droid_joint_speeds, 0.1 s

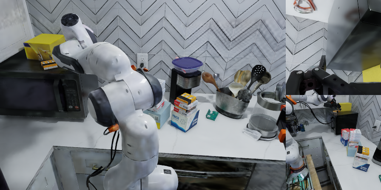R joints -2 -8 29 -102 -15 136 26, 617 290 402, 67 9 -74, -14 99 -1, 88. Camera -502 21 835, 86 -5 -51, -5 -100 1

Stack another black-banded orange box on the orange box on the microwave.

[-0.14, -0.44, -0.26, -0.47, -0.01, 0.00, 0.14, 0.00]
